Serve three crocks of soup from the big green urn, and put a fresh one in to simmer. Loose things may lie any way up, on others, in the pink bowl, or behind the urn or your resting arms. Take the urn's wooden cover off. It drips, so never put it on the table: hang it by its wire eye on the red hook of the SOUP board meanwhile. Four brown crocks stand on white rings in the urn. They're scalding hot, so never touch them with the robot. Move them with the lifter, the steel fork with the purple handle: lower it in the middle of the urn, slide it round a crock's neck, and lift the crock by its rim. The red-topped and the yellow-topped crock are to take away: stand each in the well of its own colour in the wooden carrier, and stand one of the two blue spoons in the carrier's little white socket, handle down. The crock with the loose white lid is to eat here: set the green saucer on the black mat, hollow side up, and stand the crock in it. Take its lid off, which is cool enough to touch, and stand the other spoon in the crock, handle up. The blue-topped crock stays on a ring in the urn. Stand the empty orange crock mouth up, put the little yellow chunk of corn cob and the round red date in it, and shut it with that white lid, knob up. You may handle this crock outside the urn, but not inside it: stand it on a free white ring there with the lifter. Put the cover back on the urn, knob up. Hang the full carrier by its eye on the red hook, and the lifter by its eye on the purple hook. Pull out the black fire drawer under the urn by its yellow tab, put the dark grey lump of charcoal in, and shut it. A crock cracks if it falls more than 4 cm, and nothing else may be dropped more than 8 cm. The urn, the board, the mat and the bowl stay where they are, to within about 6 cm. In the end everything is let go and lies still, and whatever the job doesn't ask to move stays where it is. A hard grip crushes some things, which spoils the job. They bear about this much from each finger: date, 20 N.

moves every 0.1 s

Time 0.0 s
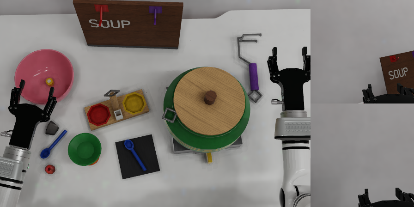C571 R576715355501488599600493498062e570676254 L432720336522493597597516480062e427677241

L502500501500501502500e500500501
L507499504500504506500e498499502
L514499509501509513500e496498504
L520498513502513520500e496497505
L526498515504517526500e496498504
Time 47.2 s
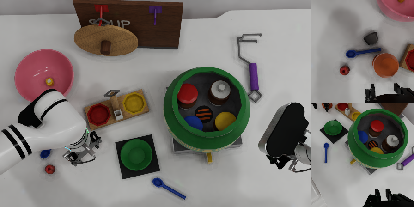C571 R561720299482595525553488584018e618627249 L457754302500600500571500570039e419656269

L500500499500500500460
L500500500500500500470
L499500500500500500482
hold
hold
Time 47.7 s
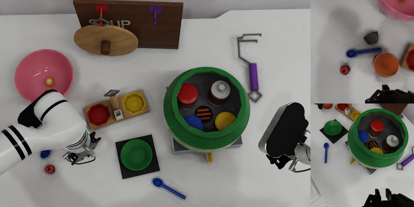C571 R561720299482595525553488584018e618627249 L457754302500600500571500570000e418656269

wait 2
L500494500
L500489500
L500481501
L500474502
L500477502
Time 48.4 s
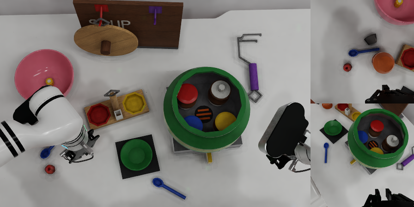C571 R561720299482595525553488584018e618627249 L457746302501600500571500570000e416653270

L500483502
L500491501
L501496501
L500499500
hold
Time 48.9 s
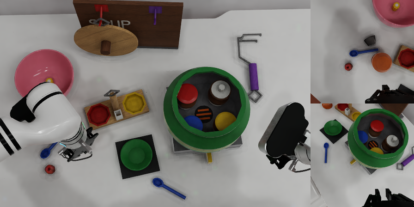C571 R561720299482595525553488584018e618627249 L457743302500600500572500570000e415652270

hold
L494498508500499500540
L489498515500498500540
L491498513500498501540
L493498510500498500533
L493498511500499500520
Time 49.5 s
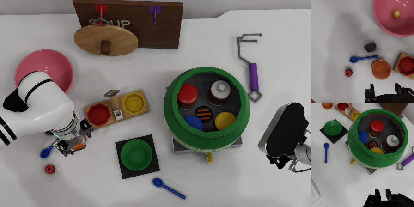C571 R561720299482595525553488584018e618627249 L453742307500600499570500571055e415650271

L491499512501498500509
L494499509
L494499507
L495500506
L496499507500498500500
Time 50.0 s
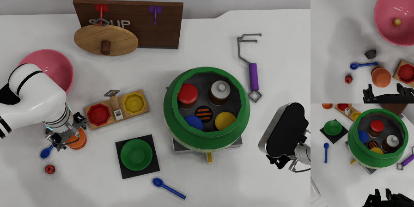C571 R561720299482595525553488584018e618627249 L449742311500600500569500573060e415649272

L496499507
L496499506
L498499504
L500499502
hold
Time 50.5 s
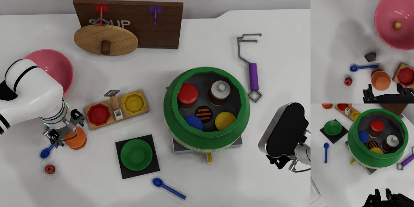C571 R561720299482595525553488584018e618627249 L448741312500600500568500573060e415649272

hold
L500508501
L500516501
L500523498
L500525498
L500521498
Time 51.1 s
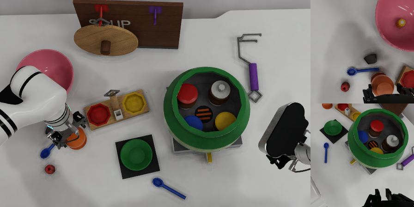C571 R561720299482595525553488584018e618627249 L448750313500600501568499573060e417652272

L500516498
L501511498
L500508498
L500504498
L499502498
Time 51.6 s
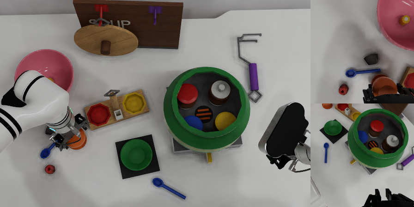C571 R561720299482595525553488584018e618627249 L448754313500600500568499573060e419654271

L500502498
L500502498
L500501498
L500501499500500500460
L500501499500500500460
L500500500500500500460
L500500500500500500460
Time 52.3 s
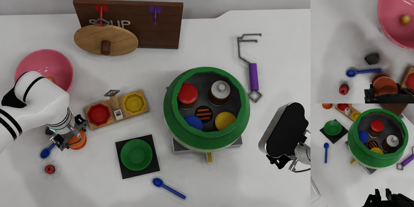C571 R561720299482595525553488584018e618627249 L448754312500600500568500573053e419654271

L500500500500500500460
L500495500
L500489500
L499480500
L500473502
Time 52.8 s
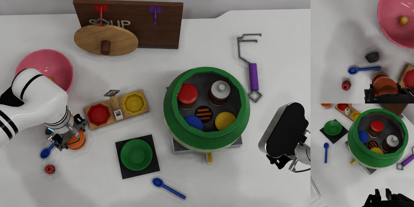C571 R561720299482595525553488584018e618627249 L448749312500600500568500573053e417652271

L500476503
L499482503
L499491502
L500496502
L501498501
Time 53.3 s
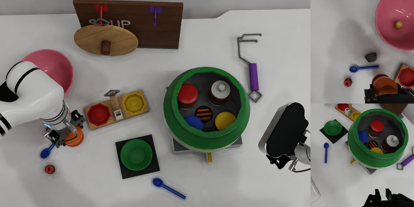C571 R561720299482595525553488584018e618627249 L448743312500600500568500573053e415649272

L500498502
L500498502
L500498502
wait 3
R495498501498501504540 L504497496501499496490
R489496501496502508540 L507494491503498492490
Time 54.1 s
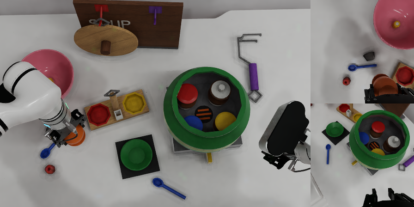C571 R560719299478595523554492584040e618627249 L450742312504600502567496574053e412649270

R484493502493505512531 L510492485504496488490
R480492502492506515512 L512490482505495485490
R479491503492507516500 L514488481506494483490
R478492501491507516500 L514488480505494483490
R477492501490506517500 L515487481505494483490
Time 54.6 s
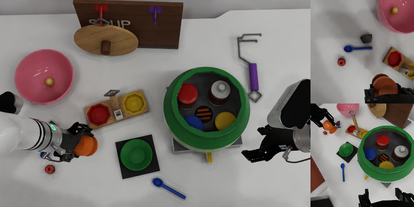C571 R549715300456589512560519577061e618629249 L458735303531594514556470577053e399653251

R477492500490506517500 L516486483505494483490
R477492500490507517500 L517486484504494482490
R477492500491507517500 L517486484504494482490
R477492501491506517500 L518485486503494482490
R477492500490506517500 L519483487503495482490
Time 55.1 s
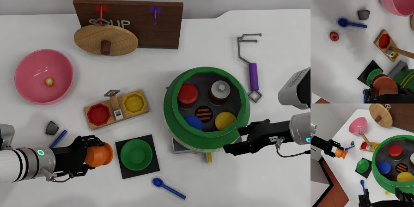C571 R538711300432573504558550565061e615638249 L467727296557578525537449578053e394656229

R477491501490506517500 L520482491503495482490
R477491500491506517500 L522482491502494481490
R477491501491506517500 L522482495502494480490
R477492500491506517500 L521483496502495481490
R476491501491506517500 L521482500501495481490e515513482
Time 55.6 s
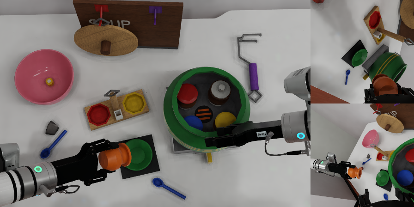C571 R527706301414551502545575548061e610649250 L478718293577554534512435575053e400662215

R477491501490506517500 L522481501501496480490
R477490502491506517500 L521481503501496480490
R477491501491506517500 L522481505501497480490
R477491501491506517500 L522480507501498480490
R478491501491506517500 L521480509501498480490
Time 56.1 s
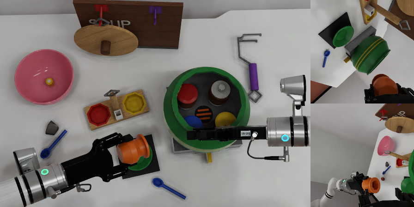C571 R515702302403524506525592530061e602660249 L488709296589524540486432572053e410670213

R480491501492505516500 L520481511501498481490
R483492501493504513500 L518484511501499483490
R487494501495503510500 L514488508501500488490
R492496500497502506500 L511490507500500490490
R495498500498501504500 L509491507500500491490
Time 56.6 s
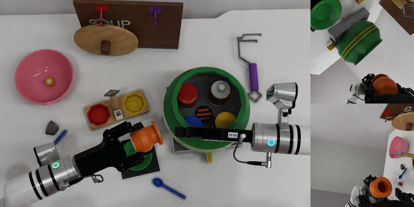C571 R509699302401508510510598520061e595667248 L494703301591502541470436570053e419676220

R497498501498501503500 L509492506501500492490
R497498501 L508493505501500494490
R497498501499501502500 L507494504500500494490
R498499501 L504495502500500496490
L504496502500500496490e498499507
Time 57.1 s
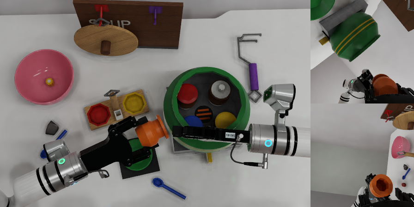C571 R507698302401505510507598517061e594668248 L497700303591493541463438569053e422677224

L505495504501500495490e498499510
L504498504500500496490
L503498501
L503498499
L502499499
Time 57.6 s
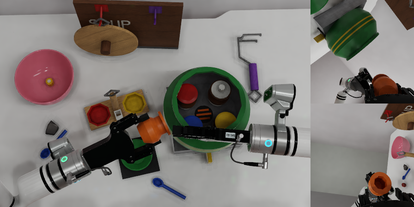C571 R507698302401505511507598517061e594668248 L498699304590489541461439569053e422677227

L502499499
L502499499
L501499499
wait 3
R492501501
R484502502
R481502501
R483501501
R486501501
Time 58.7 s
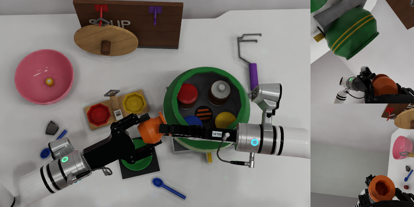C571 R501699303401505511507598517061e591670248 L498699304590488541461439569053e422677227

R489501500
R491500500
R492501500
R492501500
R492501500
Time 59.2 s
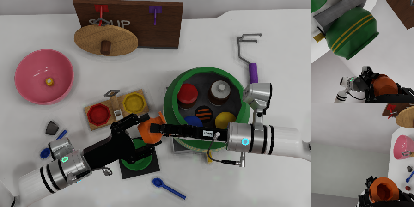C571 R497699303401505511507598517061e590671248 L498699304590488541461439569053e422677227

R494500500
R495500500
R496500500
R498501499
hold
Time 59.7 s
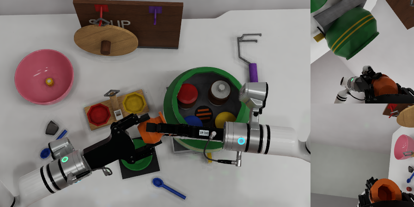C571 R495699304401505511507598517061e589671249 L498699304590488541461439569053e422677227

hold
hold
R499500499500499500460
R499500499500499500460
R499500499500500500460
R500500499500500500460
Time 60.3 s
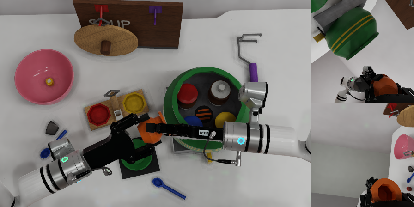C571 R495699304401505511506598517054e589671249 L498699304590488542460439569053e422677227

R500501499500500500460
hold
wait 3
L501500500500501500514
L500499500500501500509
L500499500500500500507
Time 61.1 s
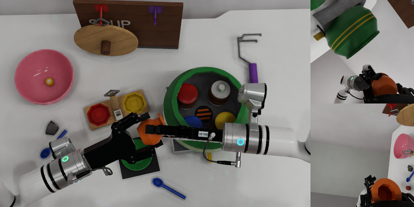C571 R495700303401505511507598517054e589671249 L498698304591488541461439569060e422677227

R501498502 L499502501
R501498502 L492504498
R501499501 L486503495
R500499501 L475504492499499502500
L468505490498499502500
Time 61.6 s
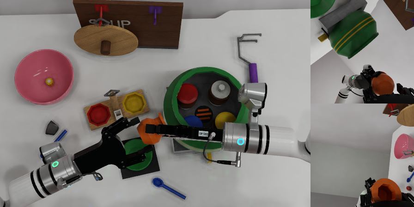C571 R495699303401505511506598517054e588671250 L492699301591489541461439570061e418676224

R497504504503498497490 L470505492496498506500
R493508508506496494490 L475504496493497509500
R487512511509494491490 L482503499491497512500
R483515513511493489490 L486505501490496515500e469476479
R481517513512492488490 L487503502490496516500e467472484
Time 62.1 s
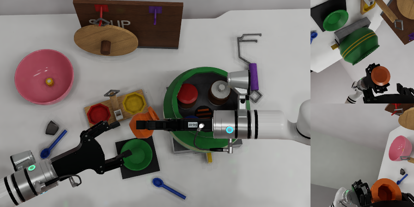C571 R490705308402517504518593532054e585668259 L482701300588513546468446577061e406667215

R480518512513492487490 L486504502489496516500
R480519510512492487490 L486503503491497517500
R480519509512492488490 L487503502491497517500
R481520508513492488490 L487502503491497517500
R480520506512492488490 L487501503492498516500
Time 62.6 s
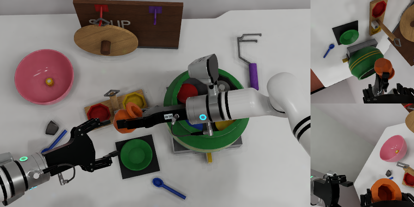C571 R481716313408538497531578555054e577664270 L477702300577545545475457587061e390647219

R480521503512492488490 L485501505493498517500
R480521501513492488490 L485501505493498518500
R481522498513492487490 L484498506494499518500
R482521496512492488490 L484496508495499518500
R483520493512492488490 L484496509495499518500e505481522
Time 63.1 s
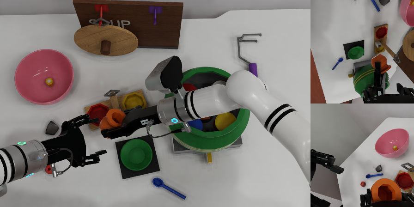C571 R472727312419559496537556574054e569660275 L469703302558572538478469592061e383618242

R483521491513492488490 L482499508494499519500e507492520
R483520490514491488490 L482499507494497518500
R485519489513492488490 L483499505493496516500
R485517486513491488490 L479498508495496516500
R486517485513491488490 L475499510496493516500
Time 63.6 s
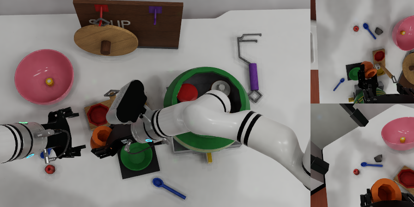C571 R466739305435576501535530589054e563657279 L458704304530590531478475594061e388613254

R487515485513491489490 L470500511498491512500
R489512486512492491490 L470500511501492508500
R491508489509493494490 L473501508501492506500
R492506491507494495490e484490506 L479501506502493503500
R494506492506496495490e485491506 L482500506503494500500
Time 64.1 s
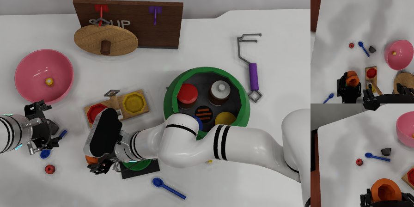C571 R462745299446584507529511595054e555653282 L445704308515593534468472590061e389610255

R493503493506495496490 L484501504503495499500
R495503493505496497490 L487500504503495500500
R497504494504497497490 L490499503502496500500
R497503495503498498490 L492499503502498500500
R497502496502498498490 L493499503502498499500
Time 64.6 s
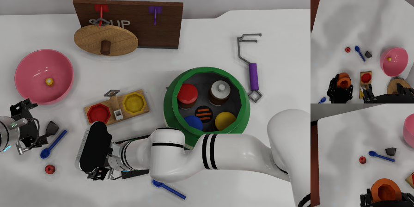C571 R461747296449586510526503597054e551653282 L439705310513591539462468587061e387609250

R497502496502498498490 L494499502502498498500
R497503496503498498490 L493499502502497498500
R498503495503498497490 L493500502502497499500
R498501496 L497500502
R498500498
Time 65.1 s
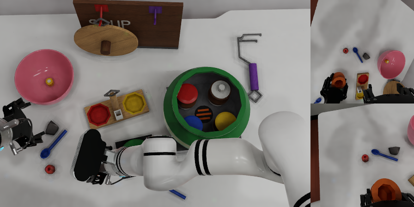C571 R460748294452587512524499597054e548653281 L436705310513590542458467585061e385609247

hold
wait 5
R500503501
R500506501
R499507499
R499506498
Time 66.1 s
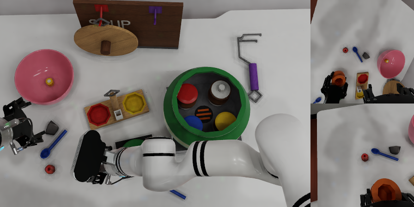C571 R460750295452587513523499597054e547654281 L436705311513590542458467584061e385609247

R500506498
R500507499
R500508499
R499508499
R500507499
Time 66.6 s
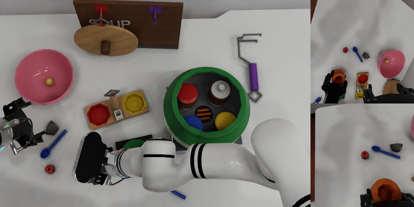C571 R460754295452587513523499597054e546656279 L436705311513590542458467584061e385609247

R500506498
R500506498
R499503499
hold
hold
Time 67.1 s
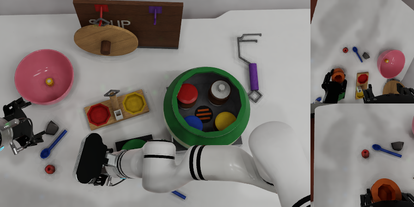C571 R460755295452587512523499597054e546656278 L436705311513590542458467584061e385610247

hold
R500500499500500501514 L499506506500496498472
R500500499500500501509 L497513513500492496472
R501500500500500500507 L495521519499489494482
L495526522499486493500
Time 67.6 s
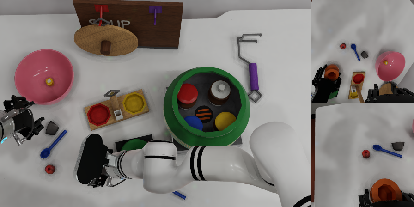C571 R460755294452587512523499597061e546657278 L435710317514589544445470578033e385616249

L497518515499490495500
R503494500 L498518514499491495500
R507488498 L495523521499487493500
R506491500 L496519515499490495500
R512484501 L497518514499491495500
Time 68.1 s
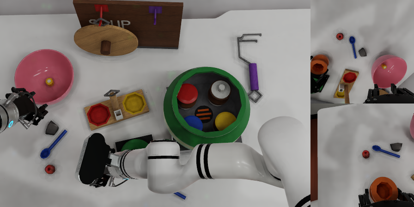C571 R462751293452587512523499597061e550655280 L433719326515588546429477566033e387627252

R516473500500502499500 L496522519499488494500
R515477503 L496520515499489495500
R518479505502502498500e519493505 L498517514500491496500
R521474505502504498500e521491505 L497518517500490495500
R523473506502505498500 L497519518499489494500
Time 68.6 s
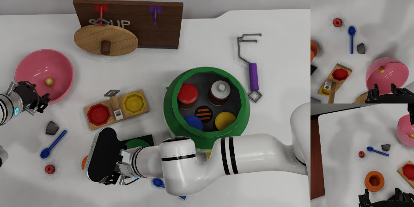C571 R470738294454588516528498596061e559650284 L431729335514586548415485551033e391636254

R527475507502504497500 L497519518499489494500
R529477507502504497500 L498518519500489494500
R530478508501505497500 L498519518500489494500
R518487506501503499500 L500511511499494497500
R520489506501503499500 L500509511499494497500
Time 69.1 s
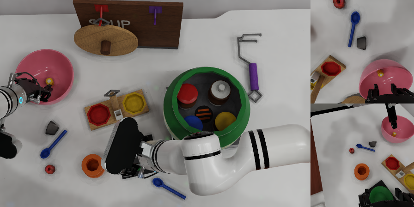C571 R482727297458589520534494594061e568643287 L430737342513586550407493536033e396644258

R528486505501504498500 L499513515500492496500
R534484508501505497500 L498516515500491495500
R522491505501503498500 L500509510500495497500
R522493505501504498500 L500505507500497498500
R529490505501504498500 L500505507500497498500
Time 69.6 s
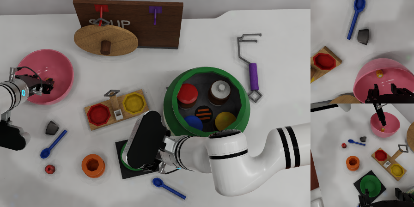C571 R495721300463590524539491592061e577638286 L429743347513585551403499526033e401648260

R536489508501505497500 L499506507500496498500
R524494506501504498500 L500503505
R523495505501503498500 L500501502
R530493505501504498500
R537493508501505498500
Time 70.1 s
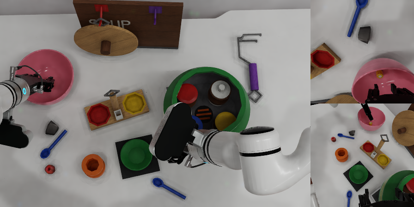C571 R509717303468590529545488589061e587632284 L428744349512585552403500523033e402649261

R524496505501504499500
R524497505501504498500
R530496505501504498500
R538496507501505497500
R524498504500503499500
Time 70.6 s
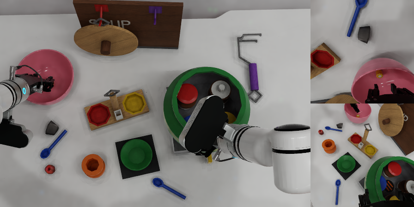C571 R523715306473591532550485585061e597627278 L428744349512585552403500523033e402649261

R523499505501503499500
R530500506501504498500
R538500507501505497500
R524500504501504499500
R524502503501504499500
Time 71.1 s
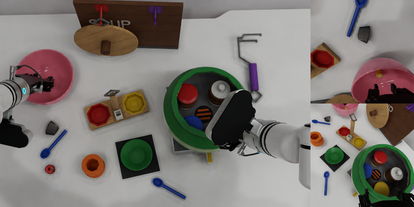C571 R537715309477591536555482582061e605623272 L428744349512585552403500523033e402649261

R529503505501504498500
R537504507501505497500
R524502504501503499500
R521503503500503499500
R521505503500503499500
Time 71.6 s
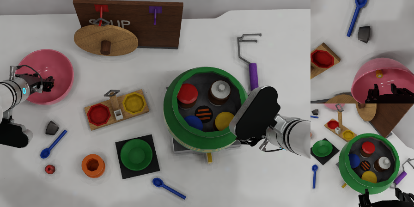C571 R550716312482591538559479578061e610619265 L428744349512585552403500523033e402649261

R522506503501503498500
R517505502501502498500
R514503502
R510502502500502500500
R508503501
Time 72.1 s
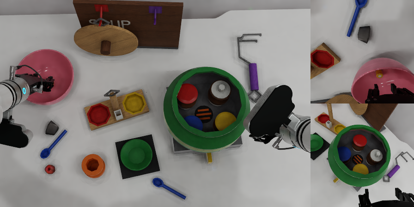C571 R557718314485591540561477576061e613618262 L428744349512585552403500523033e402649261

R507503500
R508503500500501499500
R508503500
R507503501
R506502500500501500500
